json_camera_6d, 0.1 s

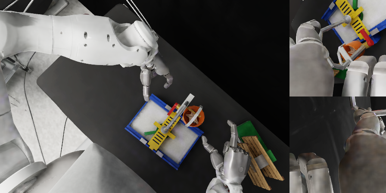R 252 123 747, -26 -75 60, -71 58 41, 90, tips -57 -49 198, -55 -154 197, -19 -80 96, 0 -82 92, 20 -87 81. L 28 -23 730, -20 71 68, 63 -44 64, 88, tips -56 53 200, -57 155 198, -17 78 100, 1 80 93, 21 83 84. Camera 998, 0 -21 -98
{"right": {"position": [0.252, 0.123, 0.747], "rotation": [0.659, 0.319, 0.681, -0.705, 0.575, 0.414], "gripper": 0.090, "thumb": [-0.057, -0.049, 0.198], "index": [-0.055, -0.154, 0.197], "middle": [-0.019, -0.080, 0.096], "ring": [0.000, -0.082, 0.092], "little": [0.020, -0.087, 0.081]}, "left": {"position": [0.028, -0.023, 0.730], "rotation": [-0.754, -0.551, 0.358, 0.627, -0.441, 0.643], "gripper": 0.088, "thumb": [-0.056, 0.053, 0.200], "index": [-0.057, 0.155, 0.198], "middle": [-0.017, 0.078, 0.100], "ring": [0.001, 0.080, 0.093], "little": [0.021, 0.083, 0.084]}}

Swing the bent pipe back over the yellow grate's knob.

{"right": {"position": [0.252, 0.124, 0.743], "rotation": [0.658, 0.320, 0.682, -0.707, 0.573, 0.414], "gripper": 0.093, "thumb": [-0.057, -0.049, 0.198], "index": [-0.055, -0.154, 0.197], "middle": [-0.019, -0.080, 0.096], "ring": [0.000, -0.082, 0.092], "little": [0.020, -0.087, 0.081]}, "left": {"position": [0.028, -0.026, 0.731], "rotation": [-0.752, -0.554, 0.357, 0.628, -0.439, 0.642], "gripper": 0.090, "thumb": [-0.056, 0.053, 0.200], "index": [-0.057, 0.154, 0.198], "middle": [-0.017, 0.078, 0.100], "ring": [0.001, 0.080, 0.093], "little": [0.021, 0.083, 0.084]}}
